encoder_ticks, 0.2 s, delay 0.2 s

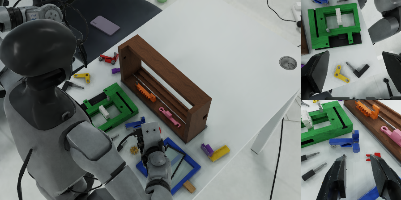R joints -6 -64 45 -13 38 -9 14, 211 -98 49, 48 73 -48, 84 -55 0, 34. L joints -44 104 -50 -13 -38 -16 -73, 175 183 148, -18 -55 -82, -95 33 -1, 79. Camera -168 -475 1054, 40 38 -84, 69 -72 0
1981,1316,2558,1896,2483,1942,2206,34,1553,3232,1476,1902,1610,1870,1217,79

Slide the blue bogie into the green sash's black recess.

1920,1390,2584,1935,2462,1994,2201,35,1553,3232,1476,1902,1610,1870,1217,79
